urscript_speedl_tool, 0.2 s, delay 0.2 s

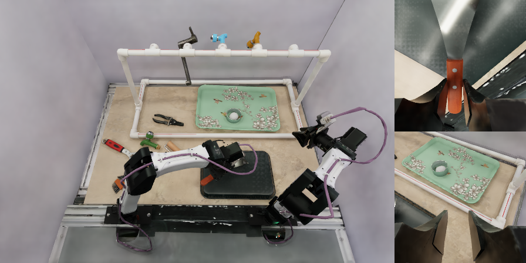R 411 784 463, -48 25 84, 87 0 49, 34. L 64 907 324, 19 96 19, 60 4 -80, 23. Camera 998, -2 86 51, 100 2 0

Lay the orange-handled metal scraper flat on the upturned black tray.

speedl(in_tool([0.000, 0.000, 0.000, 0.00, 0.00, 0.00]), a=5) # right
rq_move(160) # right
speedl(in_tool([0.047, 0.060, 0.040, -0.22, 0.01, 0.66]), a=5) # left
rq_move(226) # left
